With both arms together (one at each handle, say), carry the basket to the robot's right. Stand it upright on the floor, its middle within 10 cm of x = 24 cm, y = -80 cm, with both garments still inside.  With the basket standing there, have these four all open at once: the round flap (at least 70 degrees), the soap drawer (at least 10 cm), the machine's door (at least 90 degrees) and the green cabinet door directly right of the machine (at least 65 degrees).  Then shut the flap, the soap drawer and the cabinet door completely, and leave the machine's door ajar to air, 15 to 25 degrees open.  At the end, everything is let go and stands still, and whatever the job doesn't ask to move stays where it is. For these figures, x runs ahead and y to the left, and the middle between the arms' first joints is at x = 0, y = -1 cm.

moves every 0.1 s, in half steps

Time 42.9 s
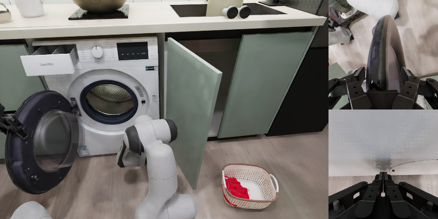C538 R452762474480582554598516512002e490632382 L362629375528596499407527526064e341635284

R519498506
R515498505
R517498507
R518498501
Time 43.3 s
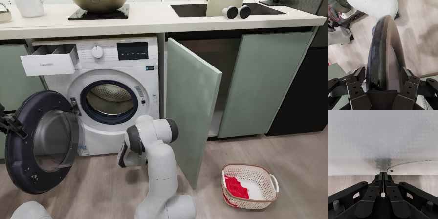C538 R453762474480582554598516512002e490632382 L362629375528596499407527526064e341635284

R517498495500500498499
R519498487
R522498482
R525496476498502498499
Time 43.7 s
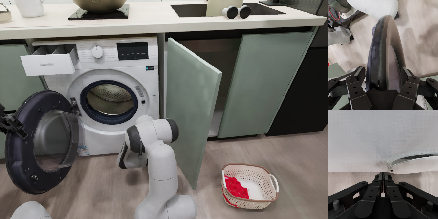C538 R453762471480582553598515513002e491631381 L362629375528596499407527526064e341635284

R527496472
R535496464496502497499
R540496459
R547496456497502495499
